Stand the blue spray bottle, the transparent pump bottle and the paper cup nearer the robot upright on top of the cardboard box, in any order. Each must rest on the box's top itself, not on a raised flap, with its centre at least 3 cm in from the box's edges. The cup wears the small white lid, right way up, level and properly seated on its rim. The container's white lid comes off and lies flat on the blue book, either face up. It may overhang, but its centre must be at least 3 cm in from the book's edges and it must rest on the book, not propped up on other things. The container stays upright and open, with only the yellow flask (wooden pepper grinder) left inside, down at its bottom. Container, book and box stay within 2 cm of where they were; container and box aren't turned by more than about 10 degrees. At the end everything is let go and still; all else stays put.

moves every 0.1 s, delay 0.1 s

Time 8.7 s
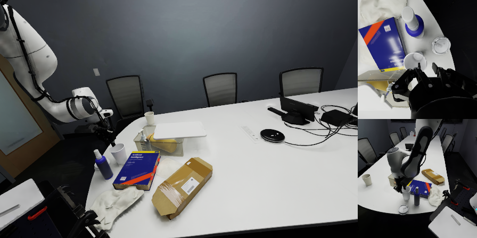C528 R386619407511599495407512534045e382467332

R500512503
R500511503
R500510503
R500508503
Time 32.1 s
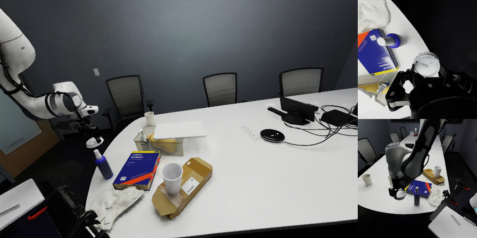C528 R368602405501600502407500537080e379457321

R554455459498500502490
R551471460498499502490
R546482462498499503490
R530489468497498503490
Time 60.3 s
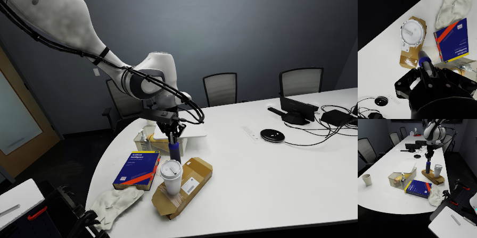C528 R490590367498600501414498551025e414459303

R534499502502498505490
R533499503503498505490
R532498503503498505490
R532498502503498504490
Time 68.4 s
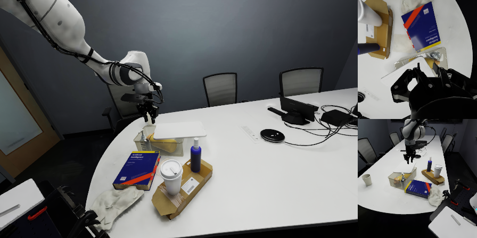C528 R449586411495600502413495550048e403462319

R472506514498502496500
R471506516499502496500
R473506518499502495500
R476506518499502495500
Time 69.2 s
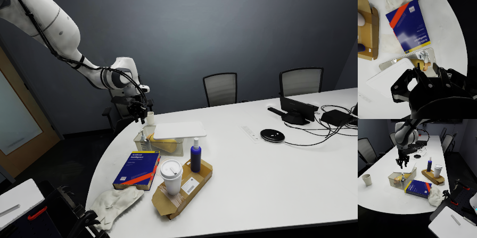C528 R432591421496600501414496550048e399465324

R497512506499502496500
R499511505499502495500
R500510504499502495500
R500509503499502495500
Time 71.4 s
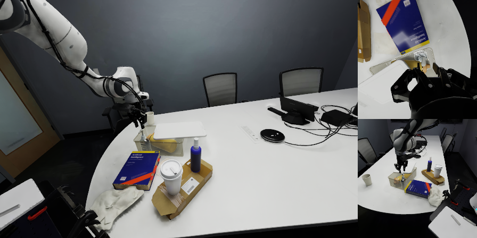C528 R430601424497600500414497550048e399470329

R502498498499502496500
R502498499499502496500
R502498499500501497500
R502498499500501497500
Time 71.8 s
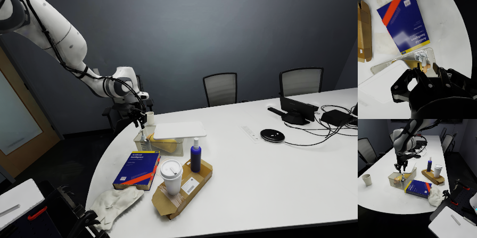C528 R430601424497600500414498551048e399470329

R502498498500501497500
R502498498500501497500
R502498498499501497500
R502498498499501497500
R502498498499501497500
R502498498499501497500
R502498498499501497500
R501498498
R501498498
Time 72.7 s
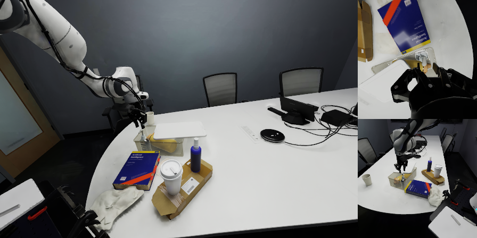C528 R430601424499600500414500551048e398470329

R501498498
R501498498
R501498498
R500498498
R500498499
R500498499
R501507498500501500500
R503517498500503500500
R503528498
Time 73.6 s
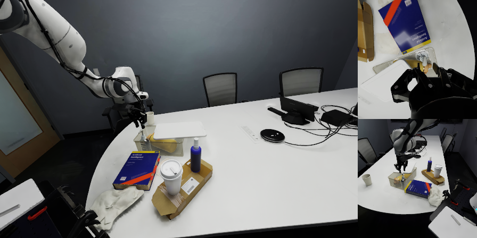C528 R431601423500600499415500552048e398471330

R501535499
R500530500
R500527502
R500522503
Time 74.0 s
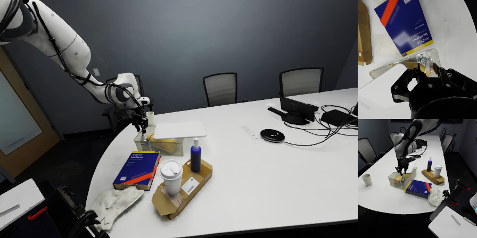C528 R431610422500600499416500554048e399474332

R501516504
R501515504
R501514504
R501512504
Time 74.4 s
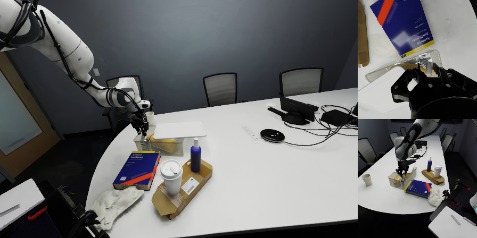C528 R431614422500600499416500554048e400477334

R501512504
R501512504
R502510504
R502511504
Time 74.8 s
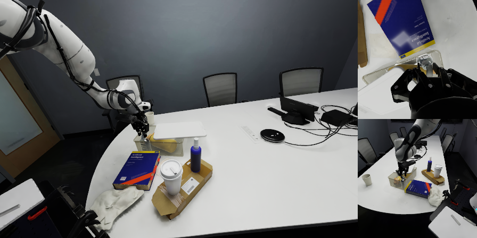C528 R431616422500600499416500554048e400478335

R502511503
R501510503
R501508503
R501506503
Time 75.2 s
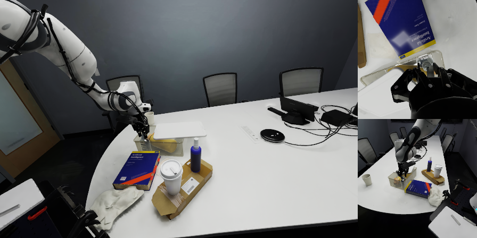C528 R431618422500600499416500554048e400480335

R501504503
R501503503
R501503503
R500502502
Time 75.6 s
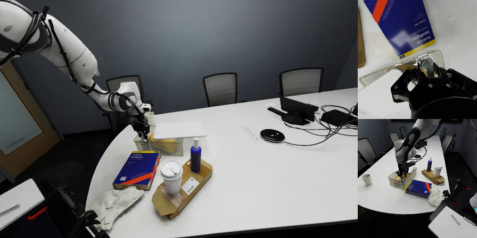C528 R431619423500600499416500554048e400480336

R500502501
hold
hold
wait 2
R500500500501500500460
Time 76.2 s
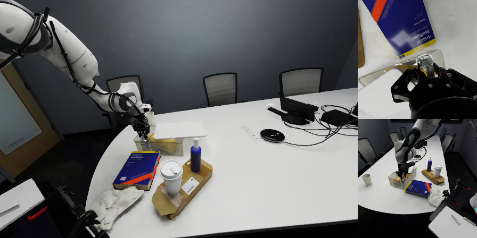C528 R431619423500600499416500554048e400481336

R500500500501500500460
R500500499500500500460
R500500498500500500465
R500500498500500500469
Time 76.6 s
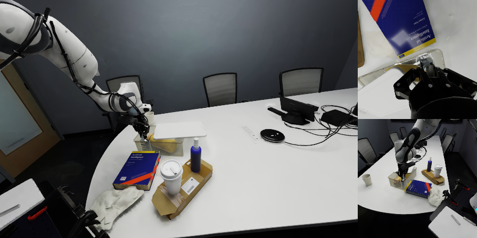C528 R431619423500600500416500554031e400481336

R500500498500500500469
R500500498500500500470
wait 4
R499489497
R499478497
R499457495
R498436493
R496418489
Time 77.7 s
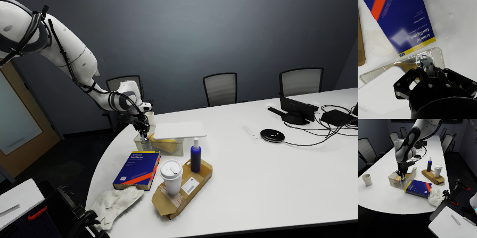C528 R432614425501600502416500554031e399477334

R494408484
R492429483
R492434479498500502490
R493437476498500503490
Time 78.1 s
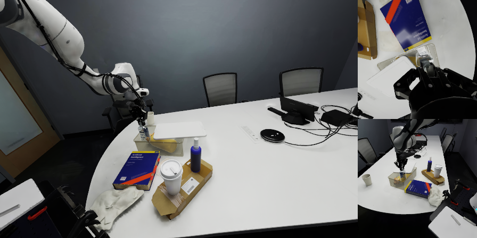C528 R433592424502600502416501554031e397467327

R502444469498502503490
R511449464499503504490
R519465457500505504490
R523480454500505505490
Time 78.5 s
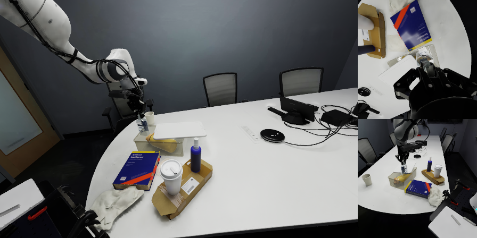C528 R438579418503600501418502558031e396460320

R524490453501504505490
R523497455501504505490
R523499459503503505490
R523499461503503504490
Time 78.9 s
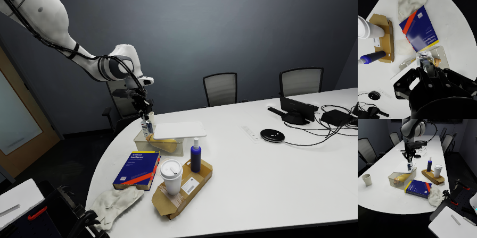C528 R449580406502600500423501563031e398456315

R515497470503502504490
R515496471503502503490
R517496471504502503490
R521497467504503503490
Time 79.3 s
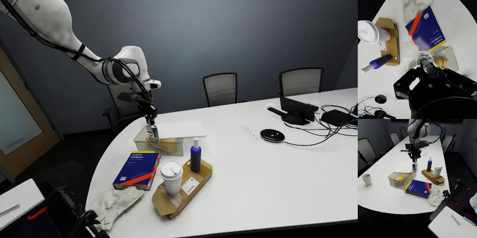C528 R457582397501600500426500567031e400456312

R516496472504502504490
R517497471504502504490
R518497471504502503490
R521498468504503503490
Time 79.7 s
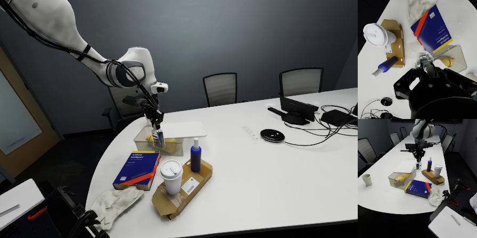C528 R466585388500600502430499571031e403455309

R516496474504502503490
R517496473504502503490
R519497473504502503490
R522499470504503503490
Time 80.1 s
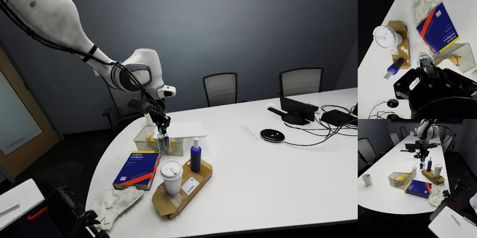C528 R473586380499600503433498574031e405455307

R517498476504502503490
R519499475504502503490
R521501475504503503490
R524503473504503502490
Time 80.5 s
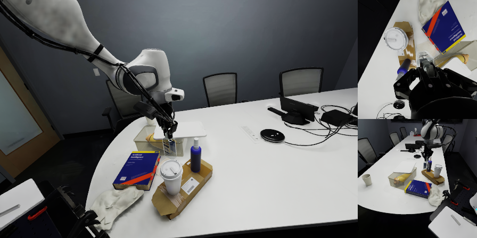C528 R481588371498600504437496578031e408456305

R528506471504503502490
R529508470504503502490
R521506480504502502490
R518508484504502502490
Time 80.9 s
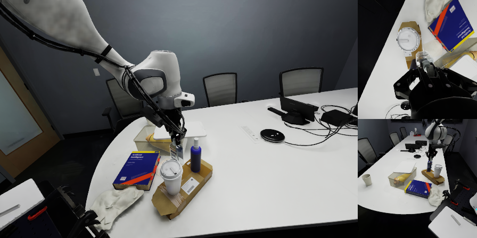C528 R490590361498600504442495581031e411457303

R517510488504502502490
R516514491504501502490
R516517492504500502490
R514517496504500502490
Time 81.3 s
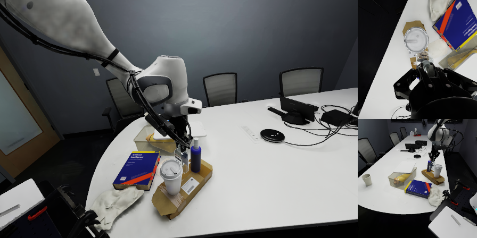C528 R494595356498600505445495583031e414459303

R512517499504500502490
R509514502504499502490
R507512505504499501490
R506510506504498501490
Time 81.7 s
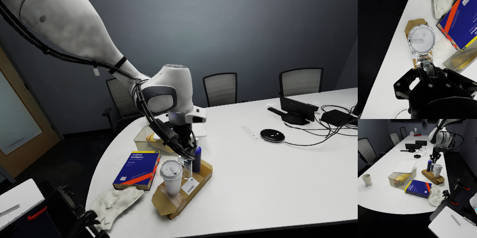C528 R496601353498600505446494584031e418461304

R505508507504498501490
R504507507504498502490
R504506507504498502490
R503506508504498502490
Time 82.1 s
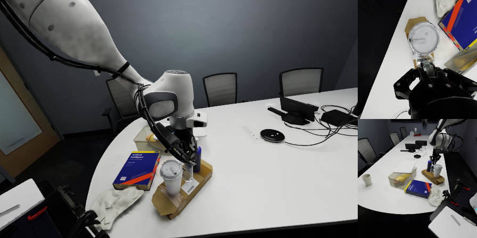C528 R496604353498600505446494584031e419463305

R503506508504498501490
R503506508504498501490
R502506508504498501490
R502503508504499502490
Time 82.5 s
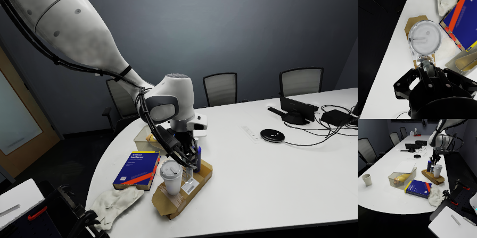C528 R497606353498600505446495584031e420465306

R502501508504499502490
R502501508504499502490
R502501508504498502490
R502501508504498502490
R501501507503498502490
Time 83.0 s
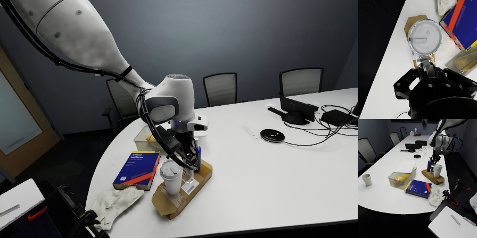C528 R497606353498600506446493584031e420465306

R501501506503499501490
R500501506503499501490
R500501506502499501490
R500501506502499501490
R500501506502499501490
R500501506502499501490
R500501506502499501490
R500501506502499501490
R500501506
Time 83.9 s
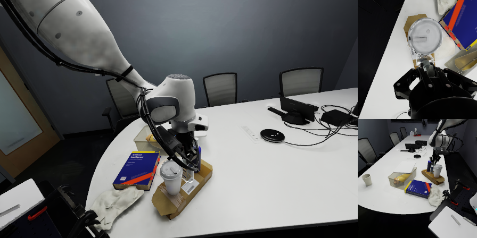C528 R497606354497600507446492584031e421465306

R500501504
R499501502
R499501501
R499501501
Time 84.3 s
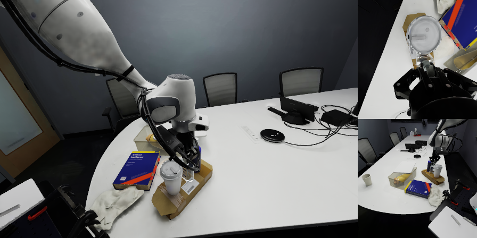C528 R498606354497600508445492583031e421465305

R499501501
R499501501
R499501501
R499501501
R498501501
R498501501500499501520
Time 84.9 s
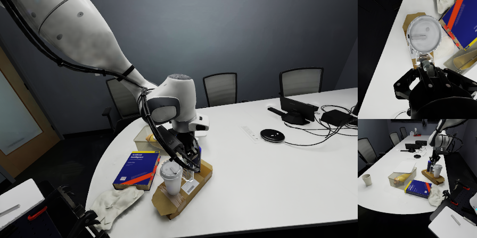C528 R498606354497600509445491583031e421466305

R498501501500499501520
R498501500500500501520
R499500499500500501513
R501498496
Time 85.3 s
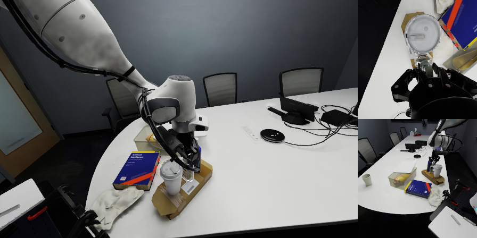C528 R497608356496600509445490583050e422466306

R501496495
R501496495
R501496495
R500496495
R500496495
R500496495
R500496495
R501485494
R501474493
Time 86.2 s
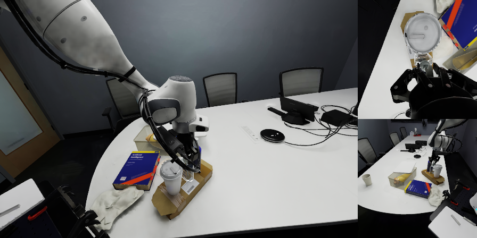C528 R497608356496599510445490583050e422466305

R500452492
R498434491498499499500
R491424496497497496500
R484422500495495494500
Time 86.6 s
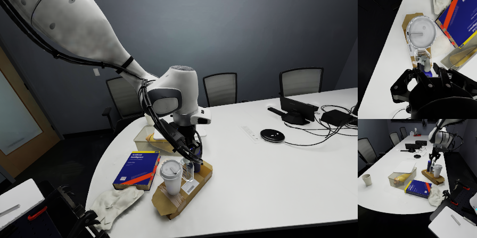C528 R500595356497599511444489582050e418461303

R472439509493493491500
R462456516491492489500
R462474513492493490500
R461488516492493489500
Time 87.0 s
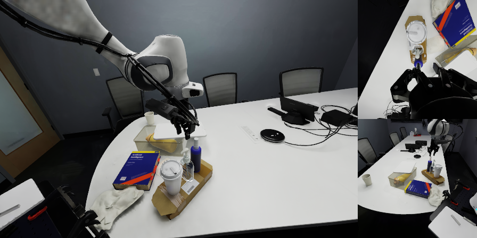C528 R494579364504600505435499576050e409454301

R465496517493493487500
R466500519493492486500
R465504523493491485500
R465505525494491485500
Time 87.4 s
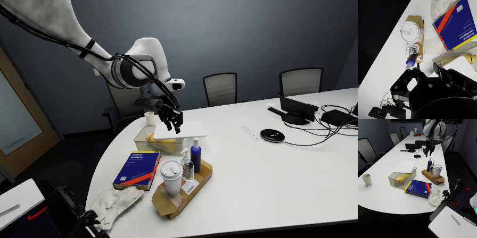C528 R485580372515599499428512568050e403452304

R465506526494491485500
R475504517496494489500
R477506518496493489505
R478508521496492488505
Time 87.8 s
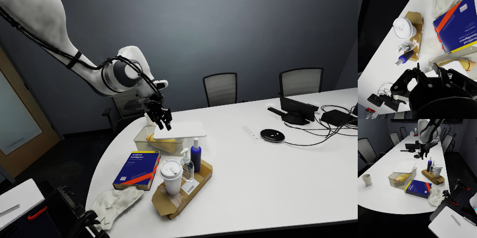C528 R475581381526597495424523560050e398453308

R475510526496491486505
R479509521497494489500
R477509524497493489500
R479508526497492488500
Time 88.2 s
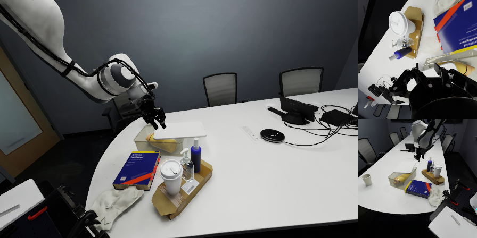C528 R468585387535593493421534552055e395454313

R477509532496490486500
R483506526497493489500
R482507527496493489500
R482507528495492487500
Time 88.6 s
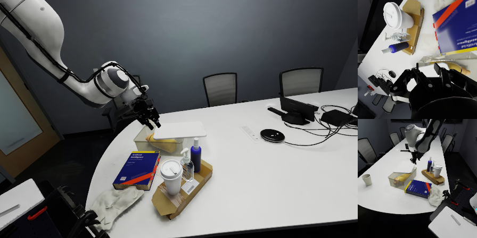C528 R461588396544590493420542542055e391457318

R479508532495491485500
R484506525496493488500
R482506528496493487500
R483506530496492486500
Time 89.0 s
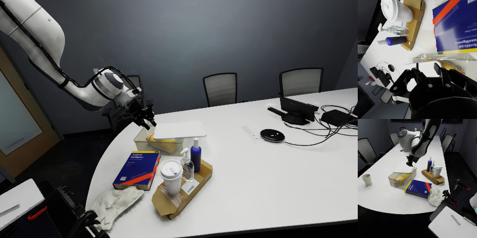C528 R454591404553585493421552532055e386461324

R479506534496490485500
R484505527497493488500
R483506528497492487500
R483506531496491486500
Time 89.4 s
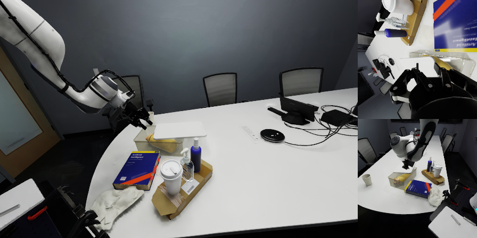C528 R447594412561579494424561522055e381465330

R483505531497491486500
R479506534497491485500
R478507536497490485500
R479506535497490485500
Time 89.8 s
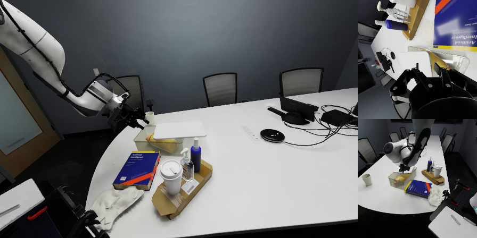C528 R440596420569572496429569512055e376471335

R481506534497491486500
R486505530498492488500
R490505528499493489500
R496505524499493490500
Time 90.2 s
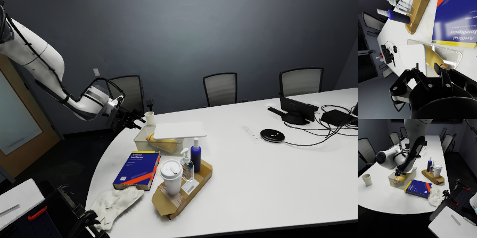C528 R434599427576565499435576503055e371478340

R499505522499494491500
R503505518500494492500
R505505516500495493500
R507504513500495493500
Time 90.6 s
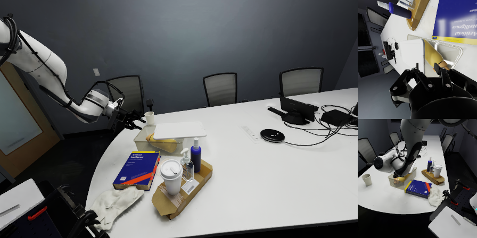C528 R434603432579562500438579499055e370483343

R508503512500496494500
R508502510500496495500
R508501509501497495500
R506499508501497496500
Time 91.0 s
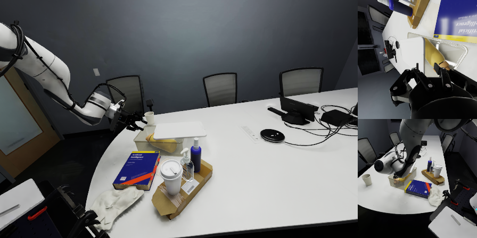C528 R436605433580560501440580498055e370486344

R507500508501497496500
R507500508501497497500
R507500507501497497500
R505499507501497497500
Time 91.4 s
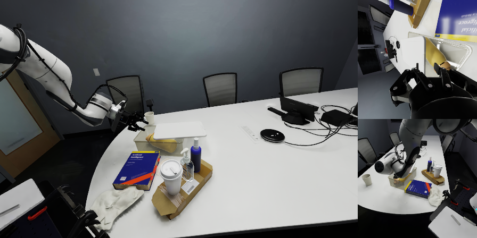C528 R438606433581559501441581498055e370488345

R503498507501497498500
R502498507501497498500
R502497506501497498500
R502497506501497498500
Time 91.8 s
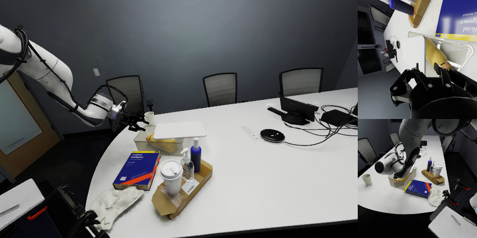C528 R438606434581559501441581498055e370489345

R502497505501497498500
R502497505501497498500
R502497505501497498500
R502497505501497498500
R502497505501497498500
R501498505501498499500
R500499504
R499500503
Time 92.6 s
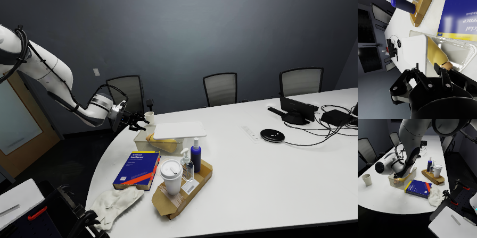C528 R439605434582557502443582497055e370489346

R499500502
R499501502
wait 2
R508506500
R517511500
R525516499
R529519500
